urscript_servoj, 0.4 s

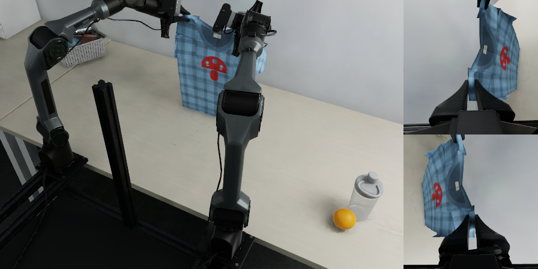R joints 11 97 -103 16 44 -82, 462 -105 383, 74 43 -52, 62 -14 77, 12. L joints -19 97 -98 -18 38 81, 458 98 380, 75 -44 -49, -62 -20 -76, 12. Camera -550 -531 955, 64 36 -67, 49 -87 0
servoj([0.1901, 1.6976, -1.8022, 0.2864, 0.7646, -1.4369]) # right
rq_move(226) # right
servoj([-0.3354, 1.6846, -1.7088, -0.3211, 0.6697, 1.4169]) # left
rq_move(225) # left

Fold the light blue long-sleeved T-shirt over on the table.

servoj([0.2142, 1.5759, -1.5661, 0.3160, 0.7049, -1.4515]) # right
rq_move(255) # right
servoj([-0.3597, 1.5698, -1.5001, -0.3615, 0.6310, 1.4376]) # left
rq_move(255) # left
